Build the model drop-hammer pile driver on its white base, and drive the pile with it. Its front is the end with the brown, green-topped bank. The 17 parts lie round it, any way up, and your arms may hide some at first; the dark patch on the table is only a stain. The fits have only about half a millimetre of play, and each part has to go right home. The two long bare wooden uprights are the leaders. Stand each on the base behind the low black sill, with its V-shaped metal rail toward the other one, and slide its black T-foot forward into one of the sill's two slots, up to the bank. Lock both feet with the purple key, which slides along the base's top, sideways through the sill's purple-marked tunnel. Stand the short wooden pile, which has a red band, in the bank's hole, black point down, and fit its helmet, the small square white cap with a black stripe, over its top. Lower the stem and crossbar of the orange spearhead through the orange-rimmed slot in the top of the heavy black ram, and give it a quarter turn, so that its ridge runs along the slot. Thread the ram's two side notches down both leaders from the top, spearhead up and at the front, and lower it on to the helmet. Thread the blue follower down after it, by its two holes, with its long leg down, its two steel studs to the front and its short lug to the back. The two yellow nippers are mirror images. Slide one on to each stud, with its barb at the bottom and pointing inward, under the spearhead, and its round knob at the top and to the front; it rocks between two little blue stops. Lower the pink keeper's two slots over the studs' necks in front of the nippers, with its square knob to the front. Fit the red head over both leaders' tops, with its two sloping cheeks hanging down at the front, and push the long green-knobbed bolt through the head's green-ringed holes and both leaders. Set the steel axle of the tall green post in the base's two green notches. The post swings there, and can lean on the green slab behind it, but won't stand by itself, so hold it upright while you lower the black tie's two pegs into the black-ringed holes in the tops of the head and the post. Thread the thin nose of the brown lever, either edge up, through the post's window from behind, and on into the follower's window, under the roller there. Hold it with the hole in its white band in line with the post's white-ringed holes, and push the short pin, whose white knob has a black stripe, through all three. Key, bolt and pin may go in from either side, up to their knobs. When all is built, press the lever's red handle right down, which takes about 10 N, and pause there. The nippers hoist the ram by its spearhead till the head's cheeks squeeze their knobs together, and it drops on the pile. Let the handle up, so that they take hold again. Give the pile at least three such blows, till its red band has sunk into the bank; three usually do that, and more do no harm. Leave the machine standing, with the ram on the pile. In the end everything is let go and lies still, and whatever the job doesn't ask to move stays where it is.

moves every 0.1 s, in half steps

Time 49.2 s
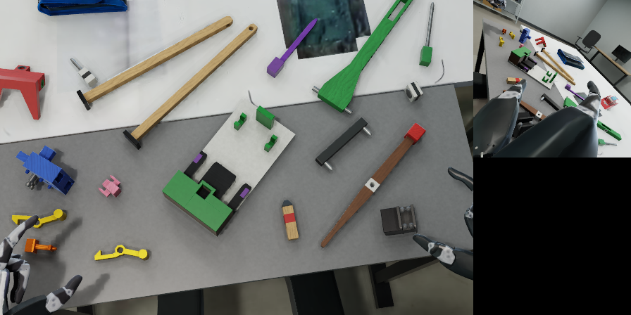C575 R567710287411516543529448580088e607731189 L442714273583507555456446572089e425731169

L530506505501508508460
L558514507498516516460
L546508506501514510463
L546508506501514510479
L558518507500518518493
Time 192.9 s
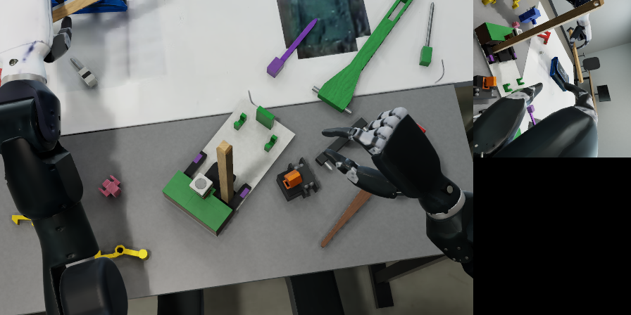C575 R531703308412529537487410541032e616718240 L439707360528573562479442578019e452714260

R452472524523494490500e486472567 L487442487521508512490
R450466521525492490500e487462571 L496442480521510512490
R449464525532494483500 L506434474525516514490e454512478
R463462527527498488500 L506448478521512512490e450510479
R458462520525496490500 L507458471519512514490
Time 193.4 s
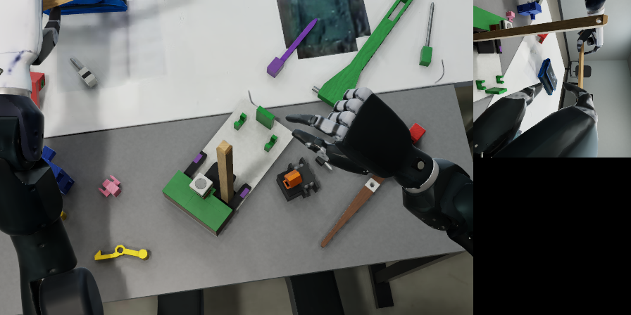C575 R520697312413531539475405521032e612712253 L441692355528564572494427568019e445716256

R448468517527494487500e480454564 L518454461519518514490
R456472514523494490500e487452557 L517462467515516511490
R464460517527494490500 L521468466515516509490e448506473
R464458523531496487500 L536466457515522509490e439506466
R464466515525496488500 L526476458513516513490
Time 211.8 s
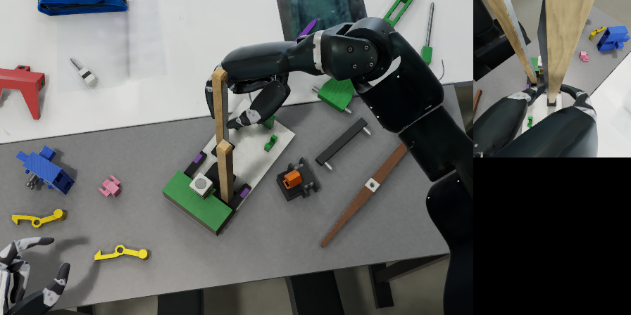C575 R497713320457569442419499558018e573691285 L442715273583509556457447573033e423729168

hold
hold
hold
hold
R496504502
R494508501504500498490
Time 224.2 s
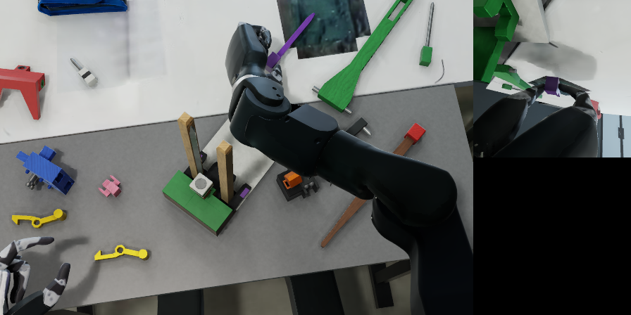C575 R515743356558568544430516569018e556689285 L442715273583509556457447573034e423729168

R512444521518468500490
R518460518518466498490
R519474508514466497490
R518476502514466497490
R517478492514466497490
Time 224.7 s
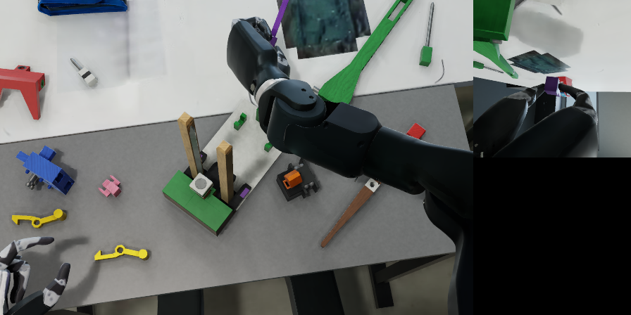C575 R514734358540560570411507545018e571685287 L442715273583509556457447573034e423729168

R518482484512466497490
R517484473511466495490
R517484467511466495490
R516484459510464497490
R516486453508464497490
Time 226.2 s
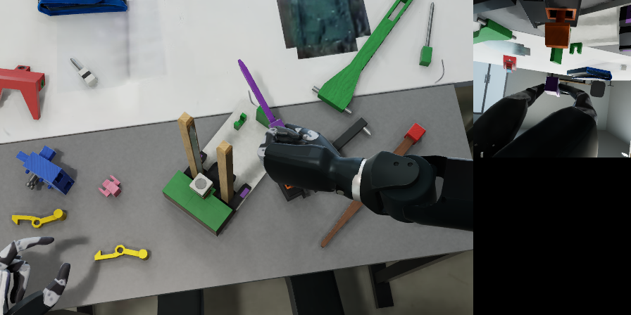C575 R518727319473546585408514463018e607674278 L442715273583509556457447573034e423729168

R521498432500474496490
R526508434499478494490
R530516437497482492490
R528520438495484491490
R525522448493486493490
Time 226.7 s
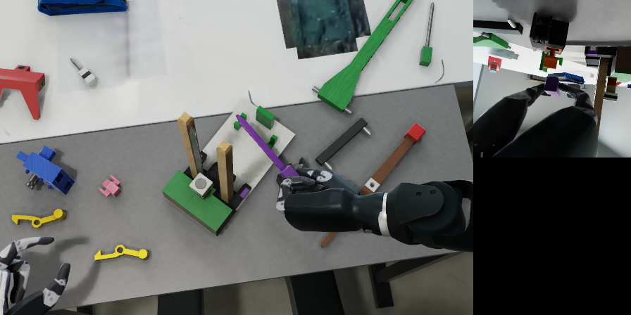C575 R523730303460549577417517446018e614671274 L442715273583509556457447573034e423729168

R524526454493490493490
R521524468495494493490
R517520473494496495490
R514516479494496495490
R512516479496496496490
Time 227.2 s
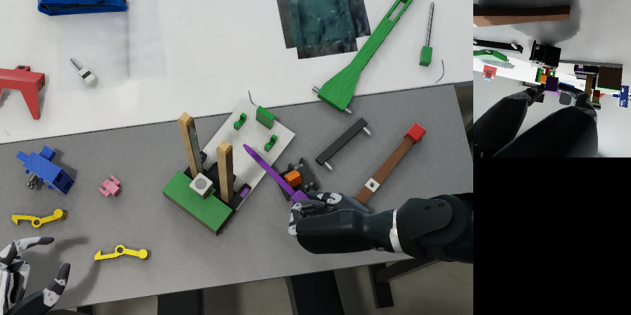C575 R526735296459555573421518441018e616672271 L442715273583509556457447573034e423729168

R512516481496496496490
R512518477494496495490
R517524469493494493490
R522532458489492493490
R524534456489492493490
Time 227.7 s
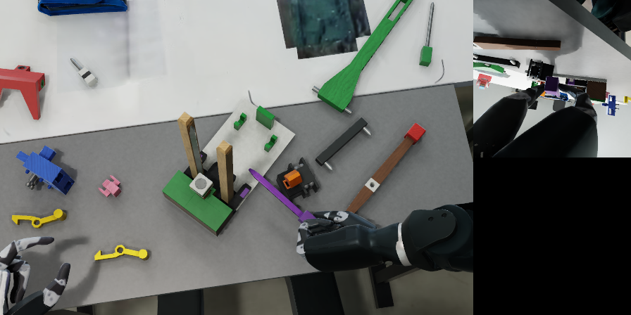C575 R530741288458561567425518436018e617672270 L442715273583509556457447573034e423729168

R521530464491494493490
R517524469491496493490
R512518475492496495490
R508514481494496497490
R507512485e495492506
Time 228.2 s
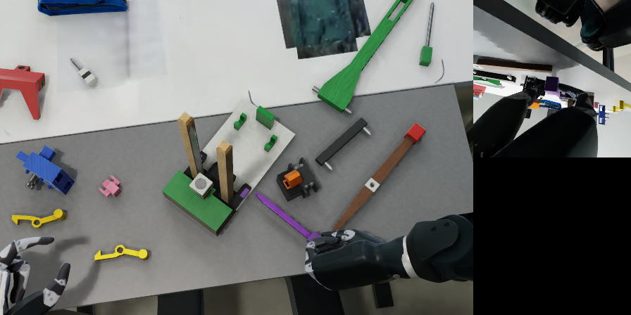C575 R534747282458567561428517433018e618673269 L442715273583509556457447573034e423729168

R501508494e489492511
R487498509500498498490
R481496512
R481498512
R483500508
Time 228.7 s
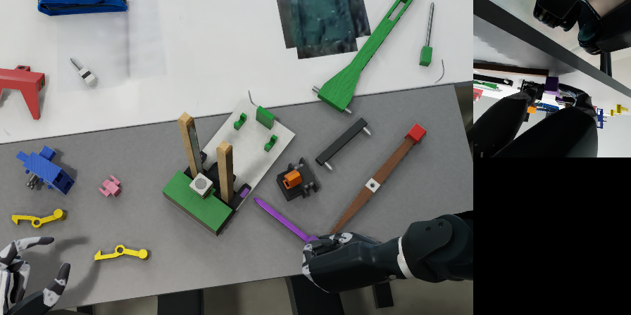C575 R532748282459569560429517432018e616672272 L442715273583509556457447573034e423729168

R489500507
R494498503
R498498502
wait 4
R498500502
R498502502498498500490
hold
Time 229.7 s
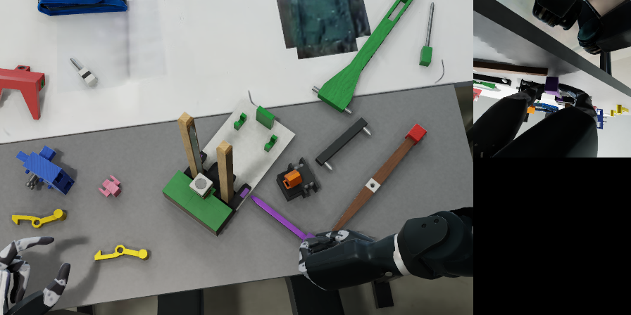C575 R531748282459569560429517431018e615672273 L442715273583509556457447573034e423729168

R498502502498496500490
R498502502
R498504504498498498490
R494502503e487490513
R491500505e485490513
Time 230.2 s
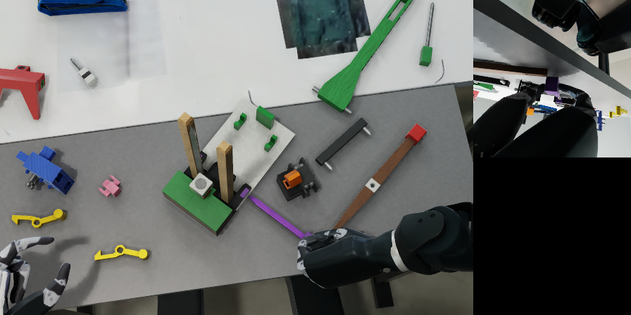C575 R531748283458570558430517430018e614672274 L442715273583509556457447573034e423729168

R487494509
R487494511
R500500500
R500500500500500500490
hold
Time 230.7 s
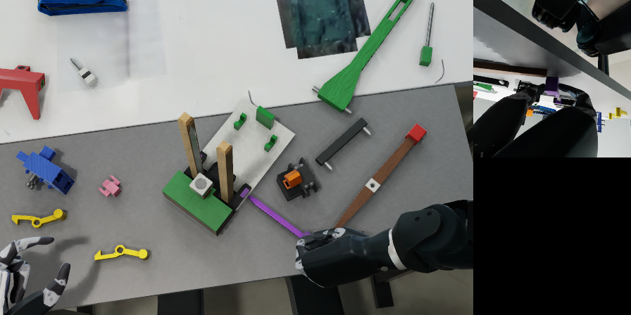C575 R531749283459571558431517430018e612671275 L442715273583509556457447573034e423729168

hold
R504500498
R508500497
R509500495
R506500497
R502492496500500504490
R500484496499498506490
R502490496
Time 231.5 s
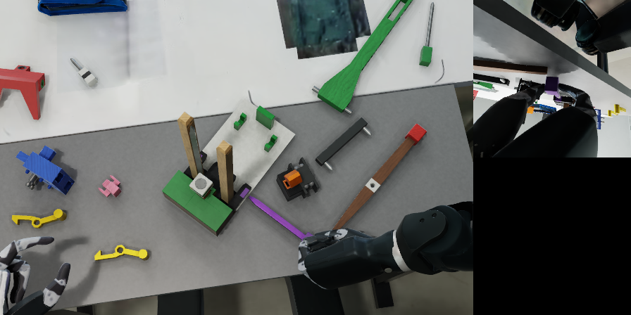C575 R531747282458570557431516429018e613670274 L442715273583509556457447573034e423729168

R504496498
R498500502
R494500503
R494500501
hold
hold
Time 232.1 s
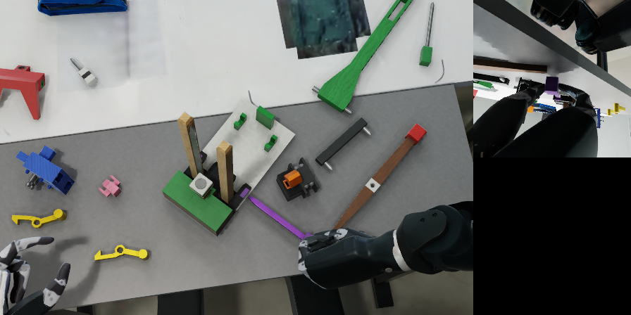C575 R531747282457570557431516429018e613670274 L442715273583509556457447573034e423729168

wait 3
R500500500498500500490
R500500502
R498500504498500500490
R498500504
R496500504
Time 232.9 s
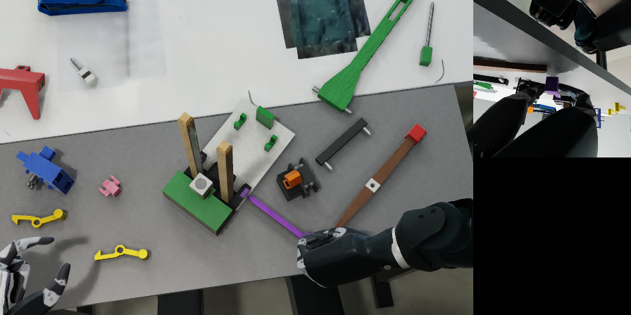C575 R530747283457570556431514429018e613670274 L442715273583509556457447573034e423729168

R494500503
R491500505
R493500505
R493500505
R493500505
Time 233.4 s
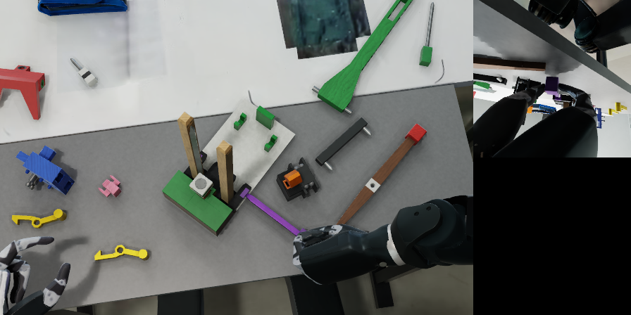C575 R529747284457570556431514429018e612671275 L442715273583509556457447573034e423729168

R491500507
R491500505
R496500504
Re493492505
Re493492505
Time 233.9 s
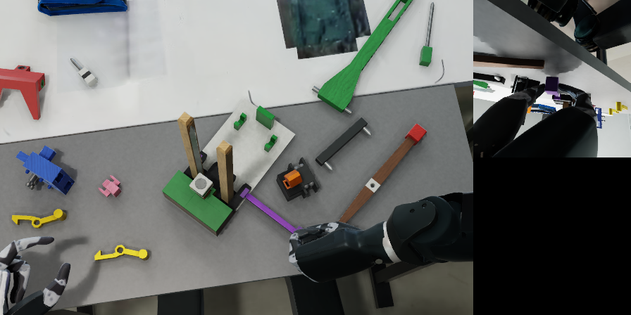C575 R528747285457571556431514429018e610671276 L442715273583509556457447573034e423729168

R498496504
R498498504
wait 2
R498500504
R491500507
R489500509
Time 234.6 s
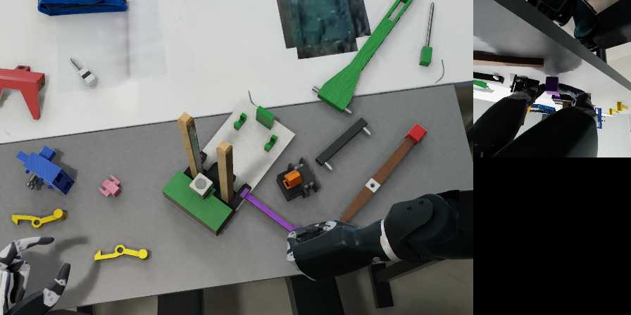C575 R527747285457571556431514429018e609670277 L442715273583509556457447573034e423729168

R487500511
R489500511
R489500511500498502490
R487500511
R487500513
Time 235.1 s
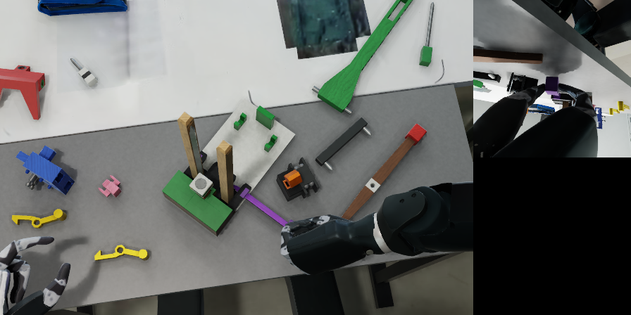C575 R524747287456571555432513428018e607671278 L442715273583509556457447573034e423729168

R487498509
R487498511
R485498513
R485498511
R485498511
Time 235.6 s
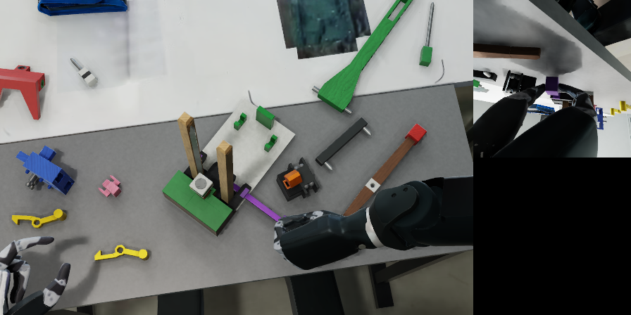C575 R522748289456571555432513428018e605671279 L442715273583509556457447573034e423729168

R485498513
R485496511
R485498511
R485498513
R485496513
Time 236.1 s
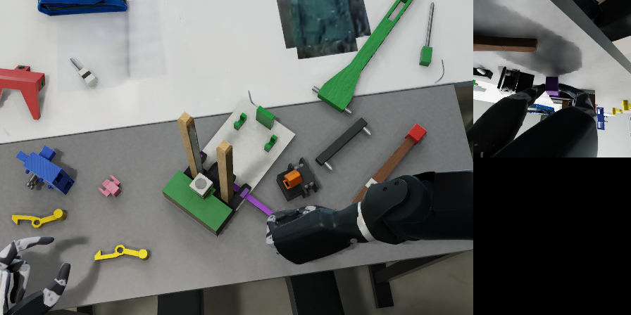C575 R519748291456571555432513428018e602671281 L442715273583509556457447573034e423729168

R491496507
R493498505
R496498504
R496496504
R498496502
R498498502
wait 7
R498498502500500502524
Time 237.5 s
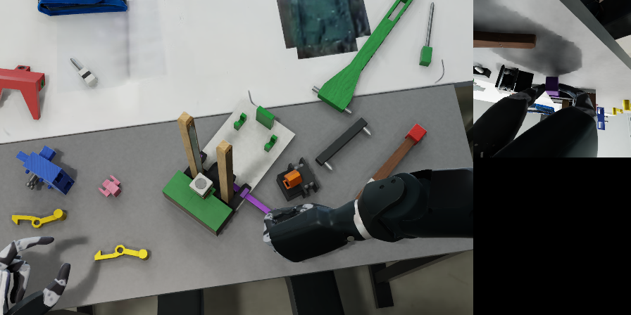C575 R518748292456571555432513428018e601671281 L442715273583509556457447573034e423729168

R500498502500500502524
R500498500500500502517
R507508493498498498505
R507508493
R504504496
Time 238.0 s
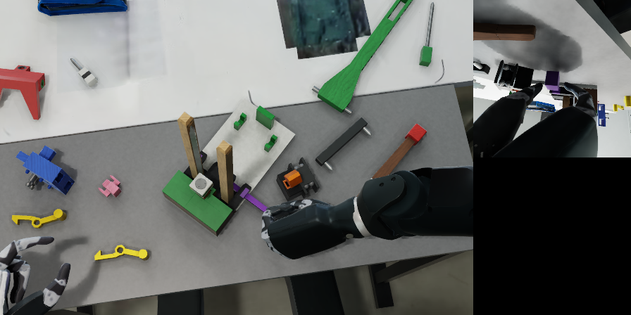C575 R517746293455570556431512428033e602671281 L442715273583509556457447573034e423729168

R502502496
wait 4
R509486489498500500500
R518472476
R518474459493504507500
R512484455491506511500
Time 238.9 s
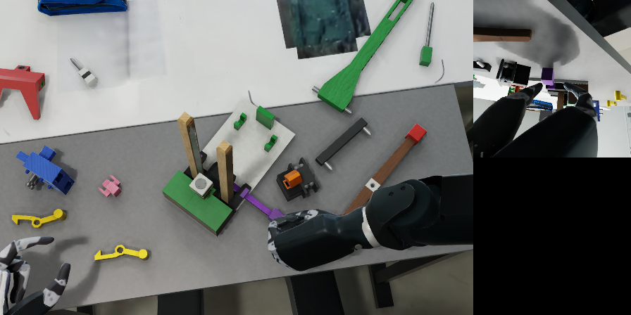C575 R519743287453570554432509428033e605670279 L442715273583509556457447573034e423729168

R508492457491508513500
R507498467491506509500
R500508482501510512500
R490512495510516517500
R493514491505512513500
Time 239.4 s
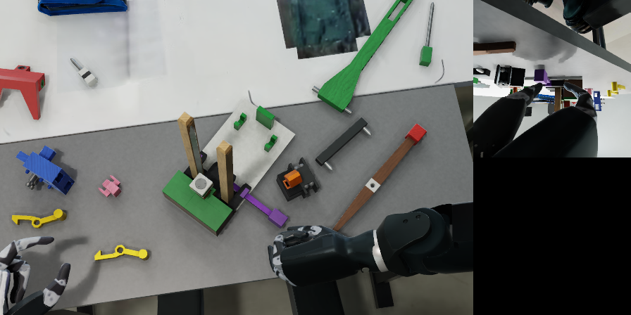C575 R519743283450564559426503433033e609675276 L442715273583509556457447573034e423729168

R497516492497504506528
R494514501498502502528
R491512507500502502514
R489510507
R489510507
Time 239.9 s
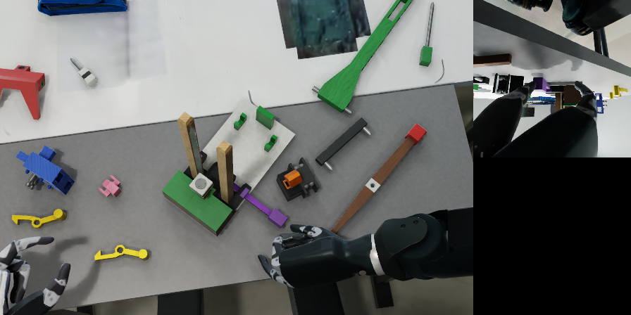C575 R519746283451564559424502435058e609678275 L442715273583509556457447573034e423729168

R489508505
R492504503
R494500501
R496498500
R496498500
